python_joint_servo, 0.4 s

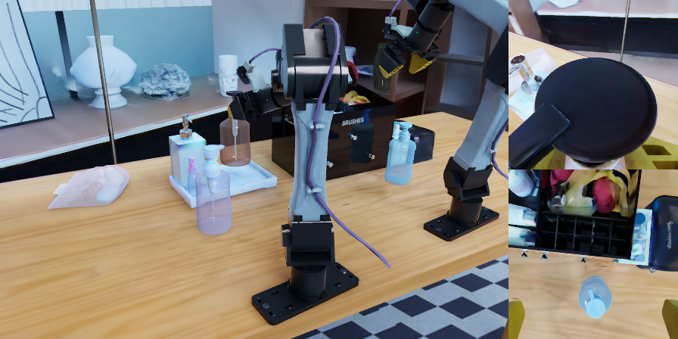R joints -13 77 98 -82 -6 -12, 277 -279 304, 49 -2 -87, 0 -100 2, 93. L joints -29 97 73 -13 -49 -27, 449 119 214, 82 39 -41, 41 -91 -5, 34. Camera -445 618 503, 78 -48 -41, -53 -85 0
right.servo_j([-0.232, 1.339, 1.708, -1.437, -0.097, -0.213])
right.gripper.move(0.093)
left.servo_j([-0.512, 1.698, 1.267, -0.229, -0.848, -0.468])
left.gripper.move(0.034)

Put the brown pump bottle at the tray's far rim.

left.servo_j([-0.500, 1.982, 1.546, -0.369, -1.120, -0.736])
left.gripper.move(0.000)
